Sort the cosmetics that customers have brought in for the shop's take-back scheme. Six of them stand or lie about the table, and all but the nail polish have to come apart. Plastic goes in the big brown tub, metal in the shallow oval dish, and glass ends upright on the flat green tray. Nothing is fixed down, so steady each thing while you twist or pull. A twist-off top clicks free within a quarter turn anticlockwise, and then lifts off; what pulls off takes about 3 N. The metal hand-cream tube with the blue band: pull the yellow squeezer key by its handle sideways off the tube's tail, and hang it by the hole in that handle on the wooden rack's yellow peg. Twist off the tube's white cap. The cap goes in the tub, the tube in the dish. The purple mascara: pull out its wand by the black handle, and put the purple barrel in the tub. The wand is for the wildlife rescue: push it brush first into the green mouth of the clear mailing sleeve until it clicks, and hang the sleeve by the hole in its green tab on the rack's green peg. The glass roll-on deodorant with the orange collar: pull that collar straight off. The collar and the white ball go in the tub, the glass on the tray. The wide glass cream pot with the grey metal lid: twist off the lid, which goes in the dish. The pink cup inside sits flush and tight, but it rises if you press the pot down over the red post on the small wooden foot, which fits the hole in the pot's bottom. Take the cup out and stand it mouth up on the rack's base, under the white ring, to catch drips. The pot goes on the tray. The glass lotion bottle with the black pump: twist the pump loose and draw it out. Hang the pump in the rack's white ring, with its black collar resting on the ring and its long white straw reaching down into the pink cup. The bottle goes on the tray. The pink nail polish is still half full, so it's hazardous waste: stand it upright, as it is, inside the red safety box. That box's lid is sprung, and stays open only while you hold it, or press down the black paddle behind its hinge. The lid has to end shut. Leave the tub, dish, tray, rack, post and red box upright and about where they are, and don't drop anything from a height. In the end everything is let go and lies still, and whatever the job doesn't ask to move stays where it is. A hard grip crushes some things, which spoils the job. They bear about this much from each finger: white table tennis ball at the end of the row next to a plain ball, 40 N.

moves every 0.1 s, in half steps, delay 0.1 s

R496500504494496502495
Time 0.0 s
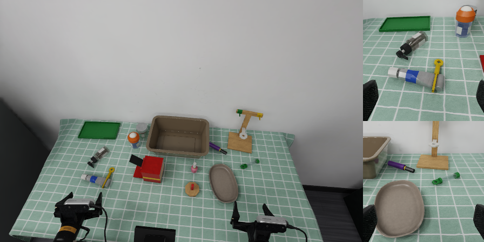C550 R570682309508529595600500491100 L417685318494538592600507503100

R491500509488494505495
R480496523477488510486
R470488536471484512488
R452486560463482515476
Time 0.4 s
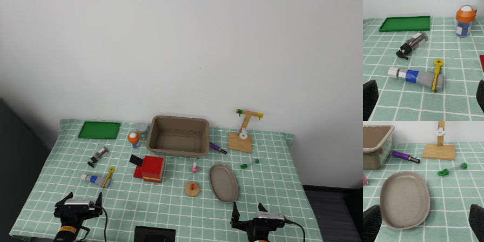C550 R567683310502540592600504496088 L417685318494538592600507503100

R439490574455480517482
R439496574457486515474
R448498564470496506482
R439504568468500504490
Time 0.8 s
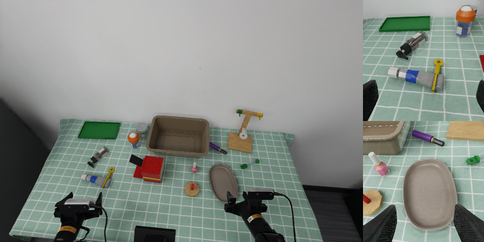C550 R558683320488561578599513505055 L417685318494538592600507503100

R420510582466506500483
R404514595462512497484
R395522600467522490492
R387530600473530484500
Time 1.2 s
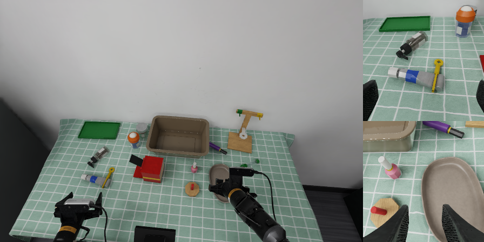C550 R545684334489576564599515499035 L417685318494538592600507503100

R392532592485534481500
R404530583495536480500
R430526561501530482500
R451520544503524484500
